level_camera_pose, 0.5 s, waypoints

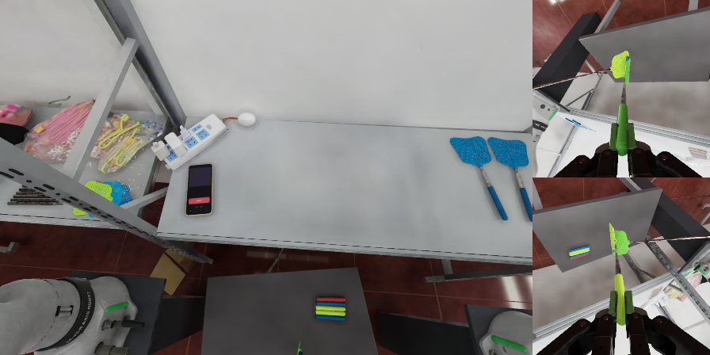R 229 516 -432, -45 71 54, -88 -44 -16, 12. L -140 510 -420, 50 72 49, -86 35 37, 12. Camera 659, -3 90 43, 100 3 0
R557629142455571554412456484012 L465627145550572549414535537012

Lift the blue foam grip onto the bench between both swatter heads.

R557629143453572551412454484000 L466628141554572543417538540000
